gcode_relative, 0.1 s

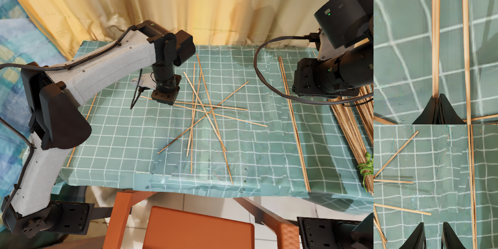R 312 -238 222, 45 -2 -89, -4 -100 1, 17. L 371 93 51, -1 0 -100, 97 -23 -1, 3. Camera 52 1 542, 43 5 -90, 6 -100 -3

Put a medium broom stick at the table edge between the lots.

T1 G91 G1 X0.0 Y0.0 Z0.0 A0.0 B0.0 C0.0 S17.8
T2 G91 G1 X0.0 Y0.0 Z0.0 A0.0 B0.0 C0.0 S0.0
